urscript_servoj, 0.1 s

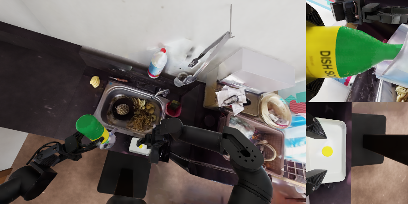R joints 86 -155 -47 -102 3 -22 39, 219 -33 89, -37 21 -91, 4 98 21, 61. L joints 67 62 6 -119 -118 35 31, 265 219 251, 69 -72 -3, 65 64 -42, 84. Camera 295 59 900, 28 -11 -95, 22 -96 17
servoj([1.5036, -2.7091, -0.8121, -1.7774, 0.0544, -0.3837, 0.6755]) # right
rq_move(104) # right
servoj([1.1664, 1.0801, 0.1079, -2.0824, -2.0562, 0.6170, 0.5441]) # left
rq_move(48) # left

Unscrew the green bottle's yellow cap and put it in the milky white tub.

servoj([1.4679, -2.6902, -0.8197, -1.8104, 0.0310, -0.3880, 0.6965]) # right
rq_move(40) # right
servoj([1.1238, 1.0165, 0.0617, -2.0631, -2.2096, 0.6642, 0.4943]) # left
rq_move(151) # left
